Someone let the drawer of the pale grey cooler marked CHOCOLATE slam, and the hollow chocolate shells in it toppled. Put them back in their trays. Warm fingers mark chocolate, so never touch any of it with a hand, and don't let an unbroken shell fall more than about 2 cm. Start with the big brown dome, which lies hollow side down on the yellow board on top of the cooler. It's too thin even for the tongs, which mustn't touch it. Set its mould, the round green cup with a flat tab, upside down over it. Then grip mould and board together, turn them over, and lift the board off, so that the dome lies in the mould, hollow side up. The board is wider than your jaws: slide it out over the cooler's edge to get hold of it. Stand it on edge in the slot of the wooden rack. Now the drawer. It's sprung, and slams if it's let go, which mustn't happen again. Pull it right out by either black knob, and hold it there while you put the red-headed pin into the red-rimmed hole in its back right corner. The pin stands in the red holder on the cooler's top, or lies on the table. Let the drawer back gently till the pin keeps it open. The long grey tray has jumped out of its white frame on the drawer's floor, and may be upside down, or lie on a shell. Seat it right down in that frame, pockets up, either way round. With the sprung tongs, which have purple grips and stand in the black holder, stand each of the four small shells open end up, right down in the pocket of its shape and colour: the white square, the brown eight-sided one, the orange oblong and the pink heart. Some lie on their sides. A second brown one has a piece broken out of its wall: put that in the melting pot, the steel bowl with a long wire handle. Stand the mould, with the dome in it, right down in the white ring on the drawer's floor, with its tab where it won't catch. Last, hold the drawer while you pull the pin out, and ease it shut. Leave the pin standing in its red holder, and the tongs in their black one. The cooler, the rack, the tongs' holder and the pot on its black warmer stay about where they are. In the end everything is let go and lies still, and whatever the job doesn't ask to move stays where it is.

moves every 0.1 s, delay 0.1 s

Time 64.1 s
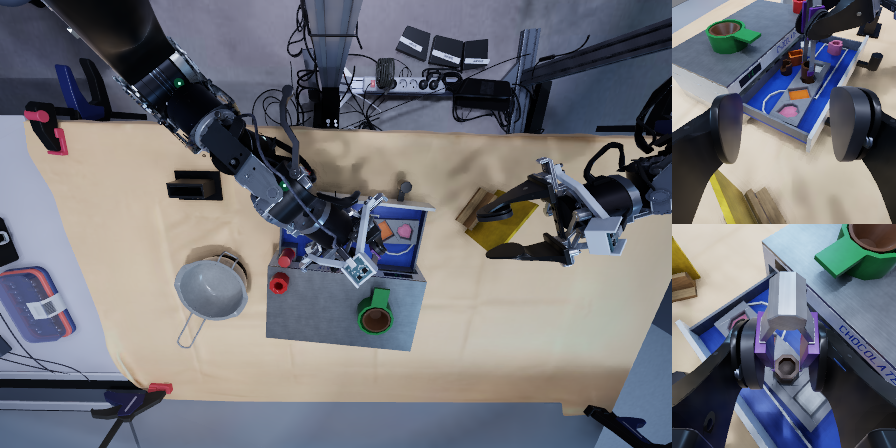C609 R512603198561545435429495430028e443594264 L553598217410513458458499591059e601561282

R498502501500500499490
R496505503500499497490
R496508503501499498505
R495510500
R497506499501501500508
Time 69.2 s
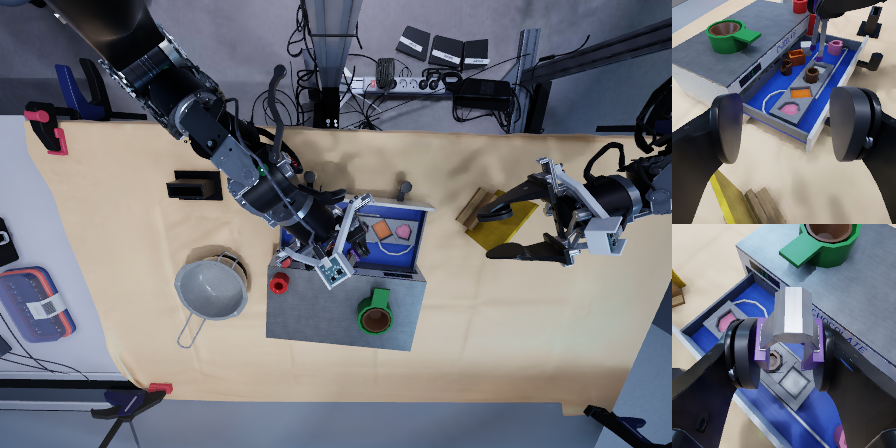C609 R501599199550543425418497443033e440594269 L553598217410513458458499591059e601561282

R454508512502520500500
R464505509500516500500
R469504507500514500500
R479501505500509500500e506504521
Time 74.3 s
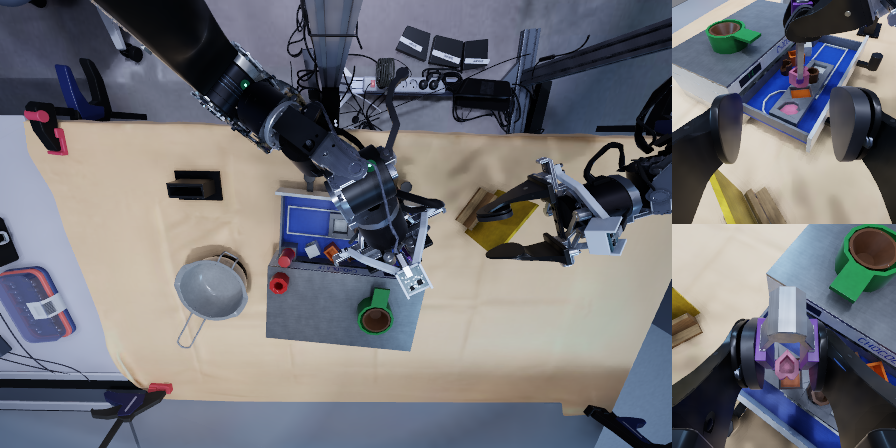C609 R525598197542549423414495450028e465595261 L553598217410513458458499591059e601561282

R518511498e503496492
R508511500e496498494
R502505499
R498503498
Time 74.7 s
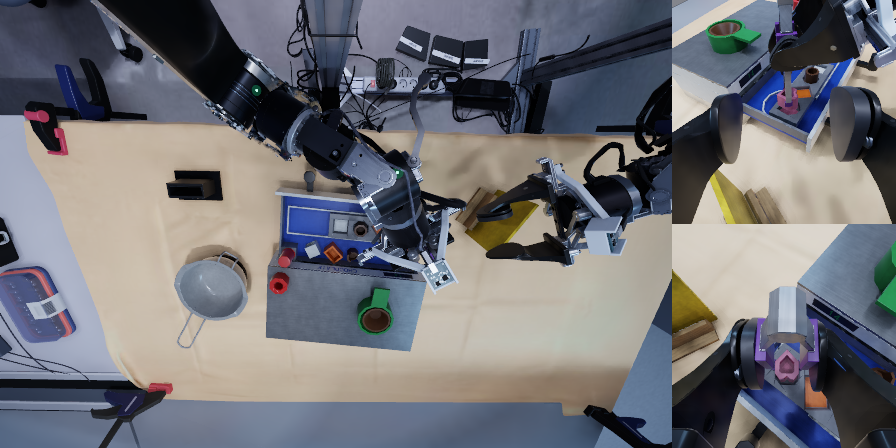C609 R532602197545548425416495446028e468594259 L553598217410513458458499591059e601561282

hold
hold
R500501500499500499490
R499503502500501498490
R499506502501501499505
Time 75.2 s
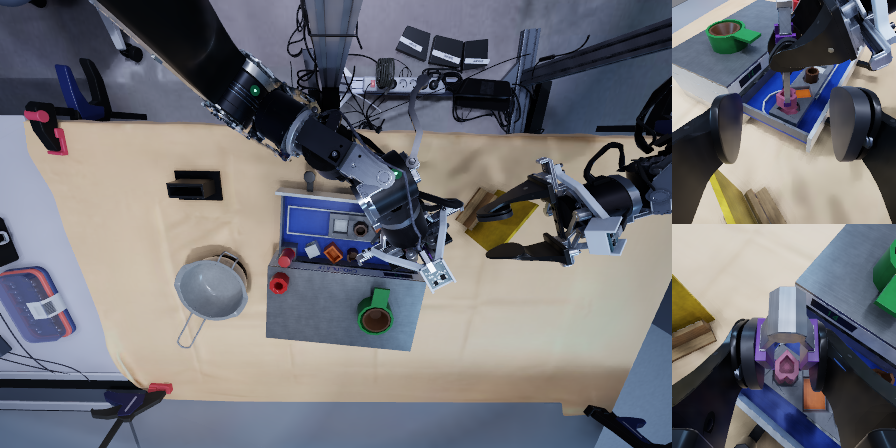C609 R532602197545547424415495447028e468594259 L553598217410513458458499591059e601561282

R499508502
R499507500500500500508
R499507500
R500504500e496499497
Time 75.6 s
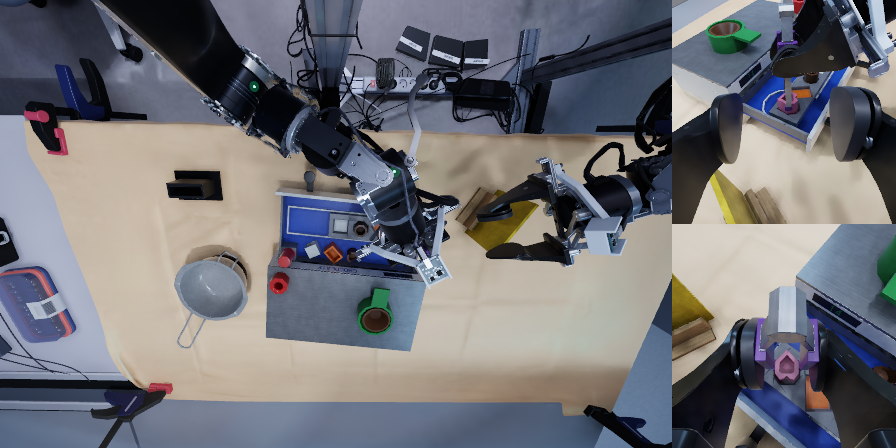C609 R532604197545547424415496447028e467595260 L553598217410513458458499591059e601561282

R500502500e497499496
hold
hold
hold
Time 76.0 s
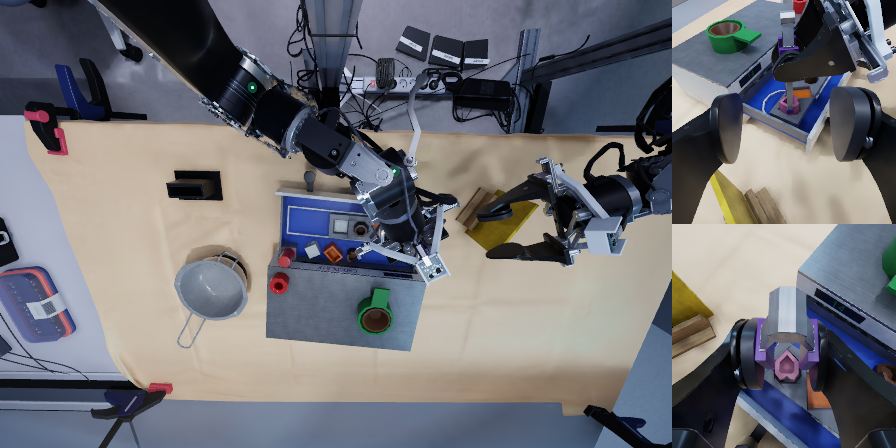C609 R532605197545548425415496447028e467594260 L553598217410513458458499591059e601561282

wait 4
R500502500
R499504500
R499506500
R500507501
R500505501501500500514
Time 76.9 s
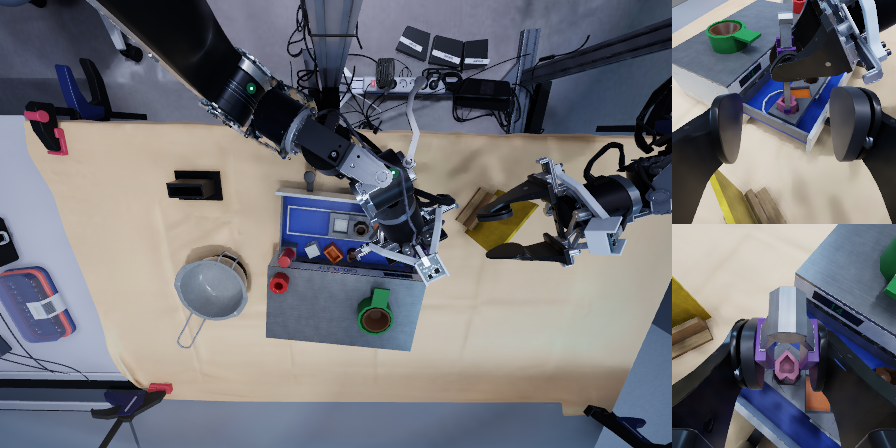C609 R532606196545547424415496447028e466594260 L553598217410513458458499591059e601561282

R500503502
R500502501501500500496
R500502501501500500491
R500502501501500500495
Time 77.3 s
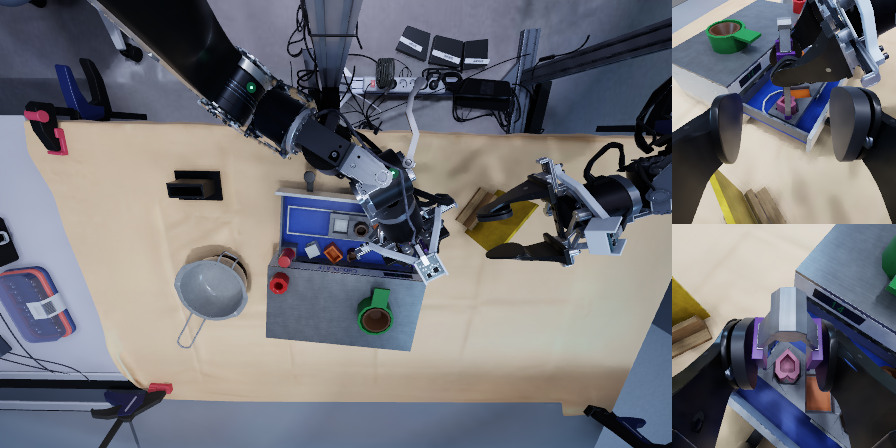C609 R532607196545547424415496447035e466595260 L553598217410513458458499591059e601561282

R500502501
R500502501
hold
R500493501
R499485501
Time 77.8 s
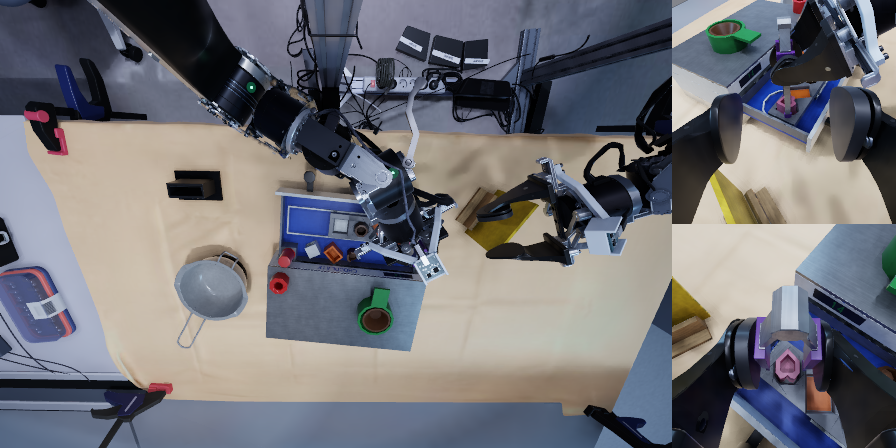C609 R532607197545547424415496447033e466594260 L553598217410513458458499591059e601561282

R489478497499500499500
R479471490495499497500
R460484483493499497500
R447499481492499497500
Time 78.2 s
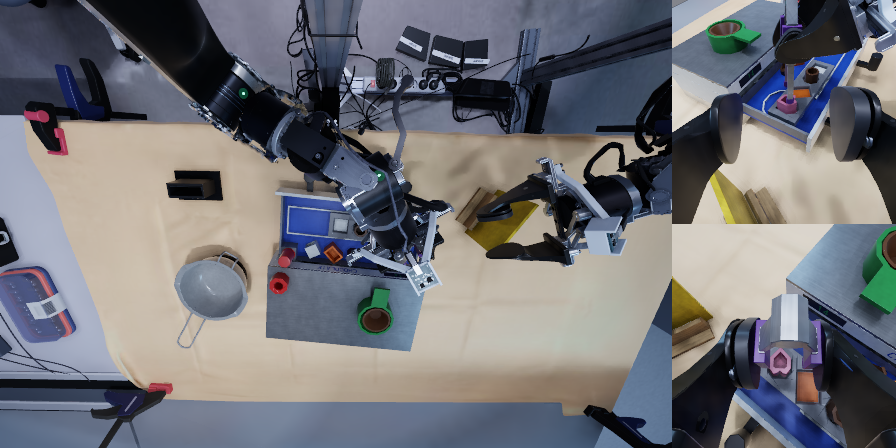C609 R527600196547546425416498446033e462594259 L553598217410513458458499591059e601561282

R446506482493501498500
R453508487495501499500
R469504491496500500500
R478502494497500500500
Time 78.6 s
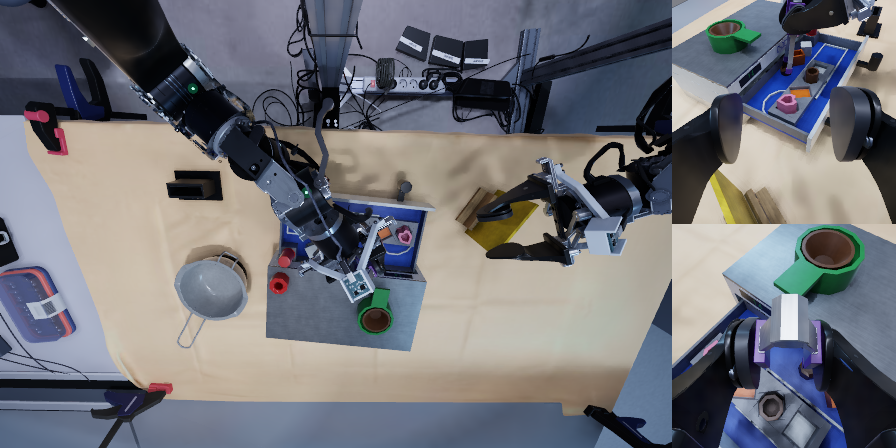C609 R510602190549538422416497446033e447594262 L553598217410513458458499591059e601561282

R489500496
R495499498
R500497499
R500497499
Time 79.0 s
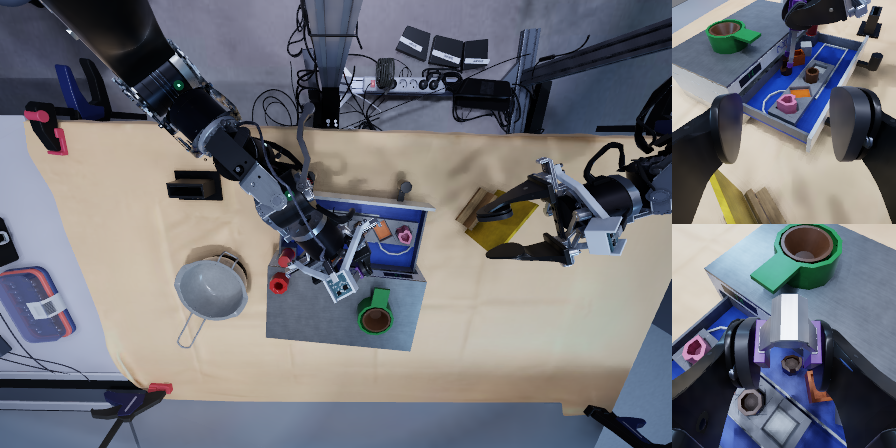C609 R506603189549537421416496446033e443593263 L553598217410513458458499591059e601561282

R500497499
R500497499
R500497499
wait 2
R500503499
R499506497501502501500
R499509497502503501500
R500509496501503501500
R501508496501503501500
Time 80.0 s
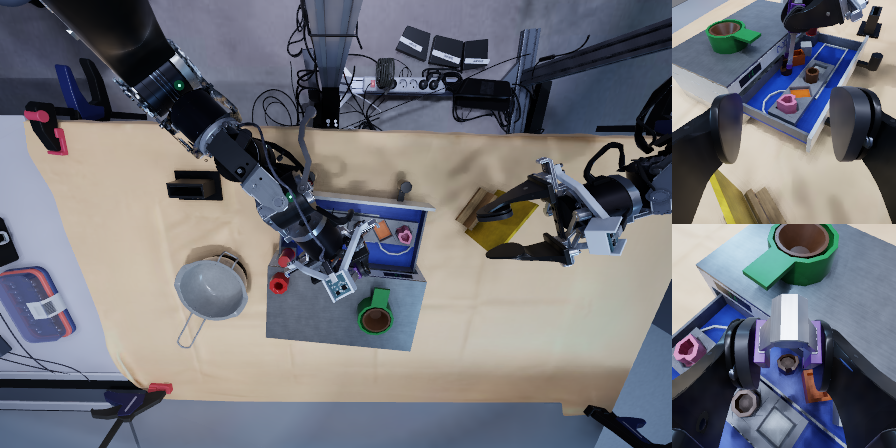C609 R505605188548538420415496447033e444594263 L553598217410513458458499591059e601561282

R501507496501503501500
R502507497
R502506498501502501500
R502504499
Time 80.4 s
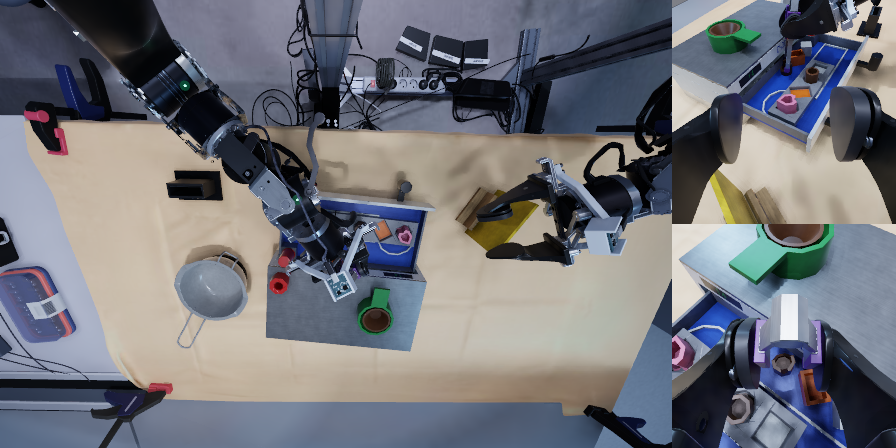C609 R505607186544539419413495450033e445594263 L553598217410513458458499591059e601561282

R503501500
R503501501
R502500501
R502500501
R502500501
R502500501
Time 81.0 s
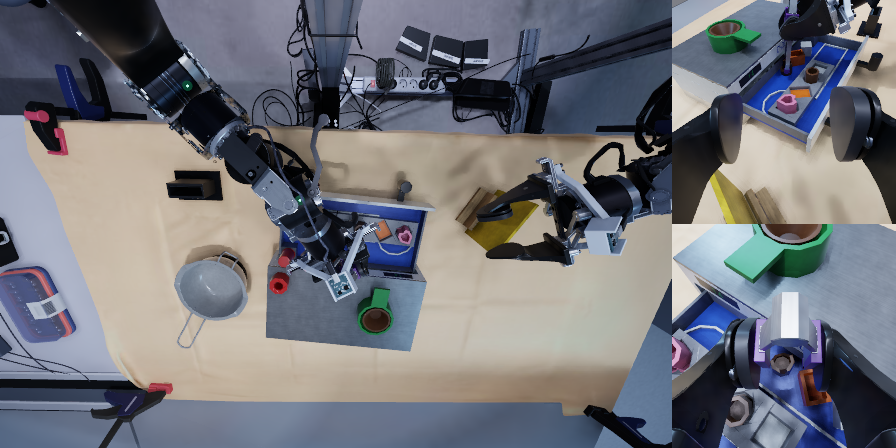C609 R505608186543540419413495451033e446594263 L553598217410513458458499591059e601561282

hold
hold
hold
R501500500500500500485
R501500500500500500485
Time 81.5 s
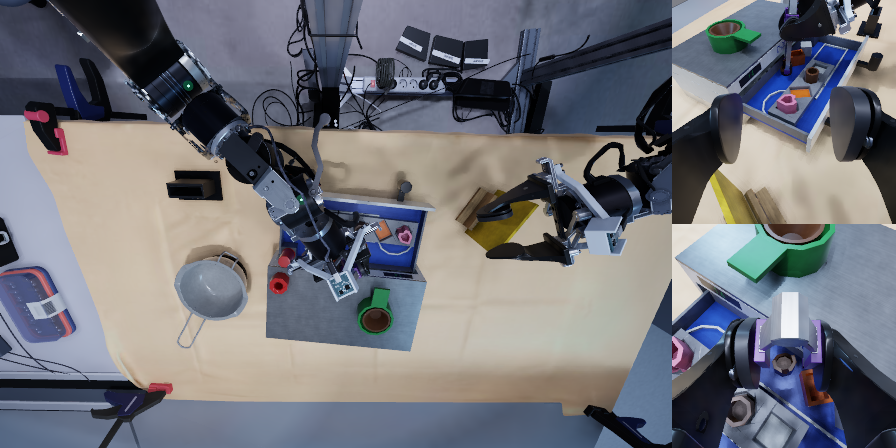C609 R505608186543540419413495451031e446594263 L553598217410513458458499591059e601561282

R500500500500500500490
R500500500500500500490
R500500500500500500490
R500495501
R500490503
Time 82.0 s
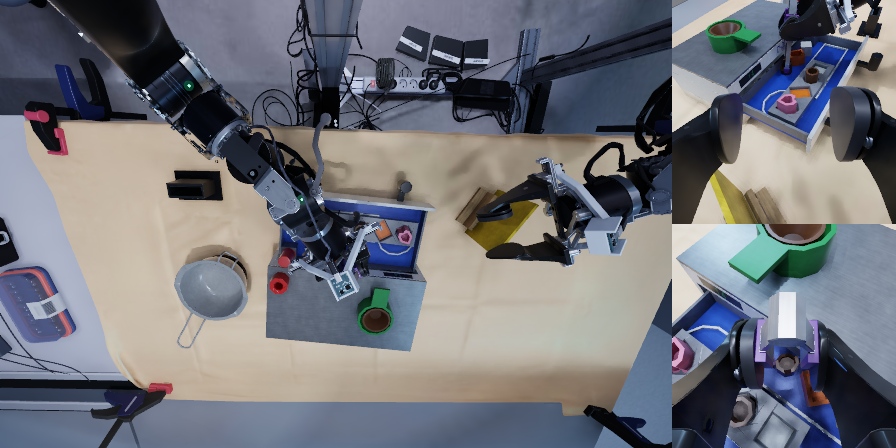C609 R505608186543540419413495451029e446594263 L553598217410513458458499591059e601561282

R496476507
R492462509
R474453509
R457452508498500500490
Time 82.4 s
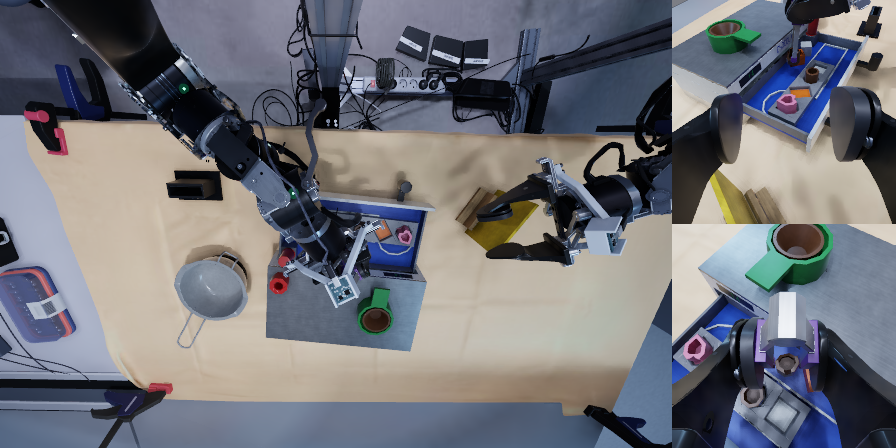C609 R504599190544541420413496450029e443593262 L553598217410513458458499591059e601561282

R442457499499500501490
R438462491500500502490
R434469481500500503490
R434473475500500503490
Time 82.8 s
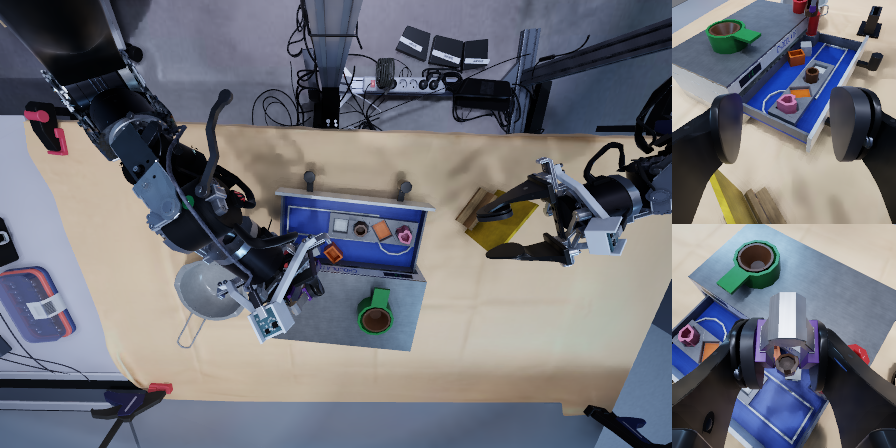C609 R485584190546543422414498448029e428585260 L553598217410513458458499591059e601561282

R431482470501501503490
R431487469501501503490
R433504470502502503490
R436517471
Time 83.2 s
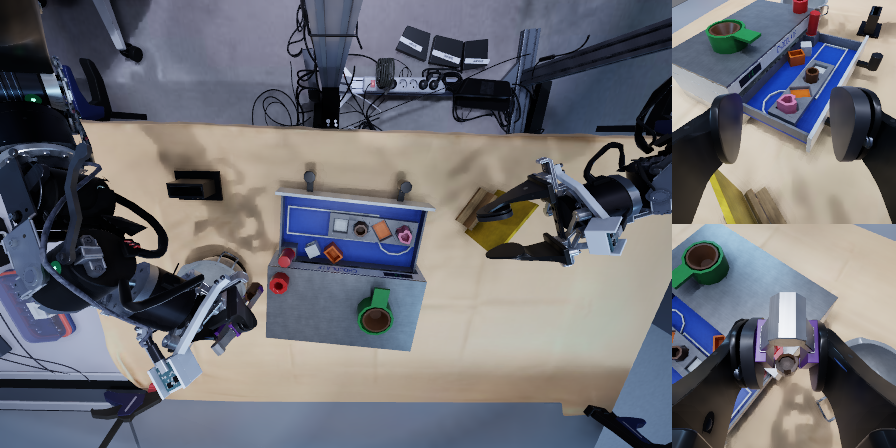C609 R461579180547546425416497445029e415575260 L553598217410513458458499591059e601561282

R440529473503501501490
R442533474503501501490
R457537480
R473543487
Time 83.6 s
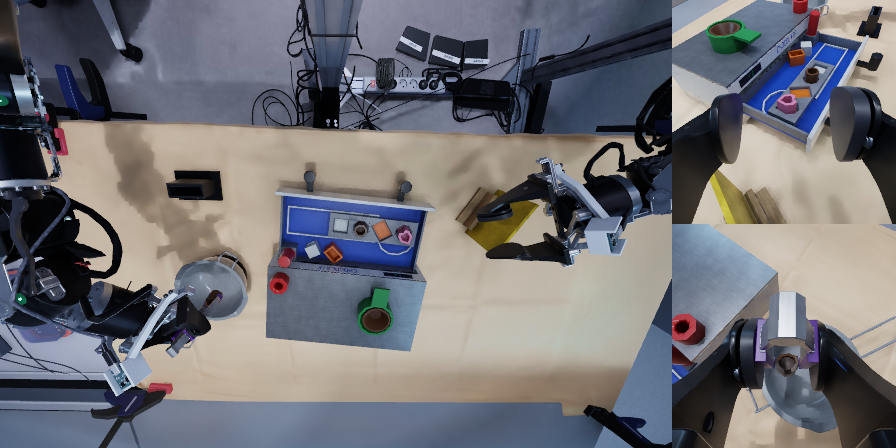C609 R439591170546549426417496445029e412572259 L553598217410513458458499591059e601561282

R491544495
R500541499
R503529500
R502522502e501500497
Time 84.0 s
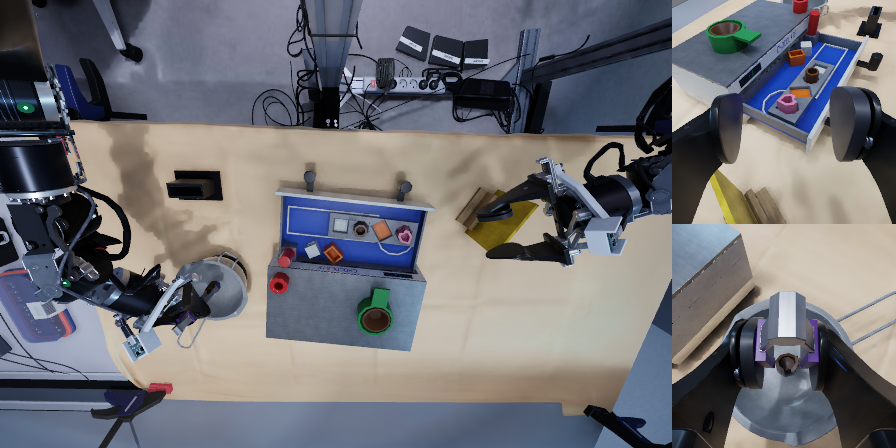C609 R434606167545549425416495446029e415574258 L553598217410513458458499591059e601561282

R501510501e498496498
R499503500
R496496497
R497496498
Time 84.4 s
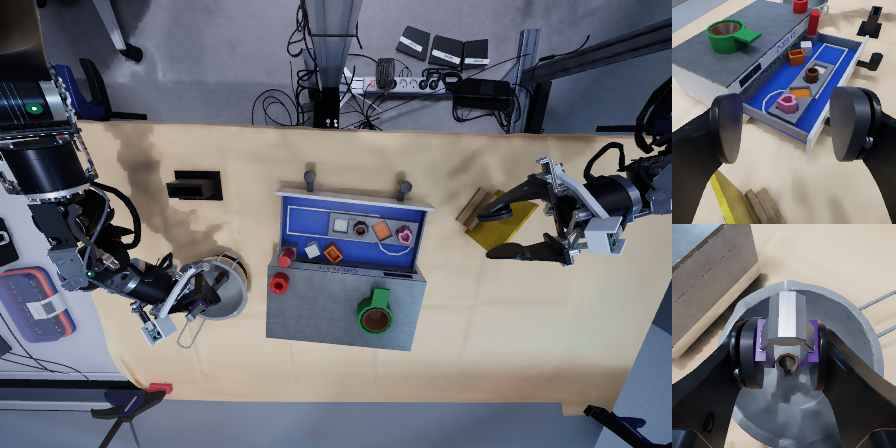C609 R436611168546550427417497445029e416574257 L553598217410513458458499591059e601561282

R498497499
R498497499
R498498499
hold
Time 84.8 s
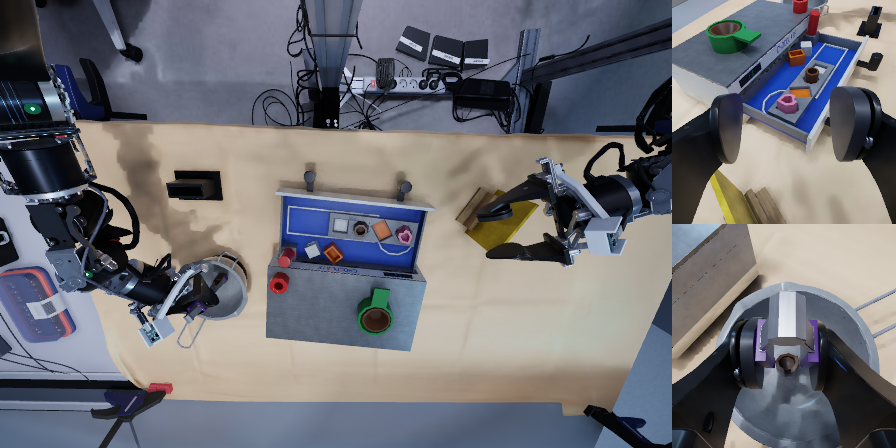C609 R435610168546549426416497445029e416574257 L553598217410513458458499591059e601561282

hold
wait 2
R498503498501500500508 L497502499501502496500
R496506496 L494505498502503492500
R498507496 L489506496502505485500
